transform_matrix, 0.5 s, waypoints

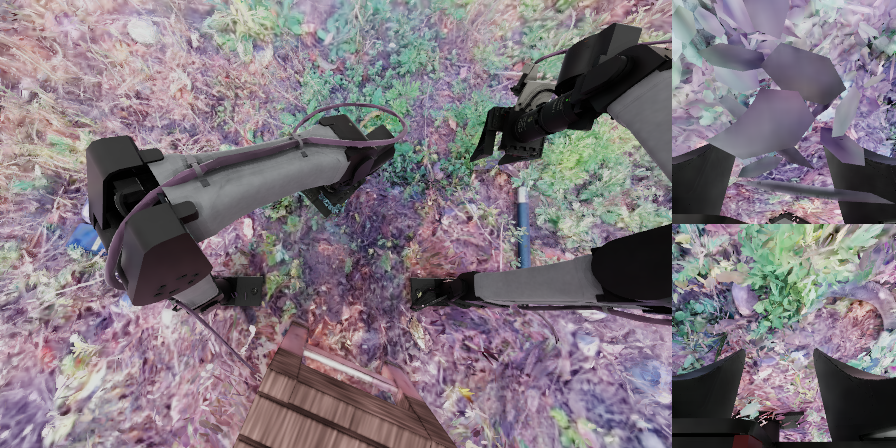R 348 -384 113, 29 -3 -96, -10 -100 0, 73. L 251 10 59, 22 21 -95, 71 -71 1, 87. Camera 75 15 550, 20 -1 -98, 1 -100 1
right matrix: 0.953 -0.095 0.288 0.348 -0.090 -0.995 -0.031 -0.384 0.290 0.004 -0.957 0.113; gripper: 0.073
left matrix: 0.674 0.706 0.219 0.251 0.675 -0.709 0.206 0.010 0.301 0.009 -0.954 0.059; gripper: 0.087

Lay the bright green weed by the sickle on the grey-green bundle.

right matrix: 0.953 -0.097 0.288 0.348 -0.091 -0.995 -0.032 -0.384 0.290 0.004 -0.957 0.113; gripper: 0.072
left matrix: 0.683 0.702 0.201 0.259 0.663 -0.712 0.232 0.030 0.306 -0.025 -0.952 0.025
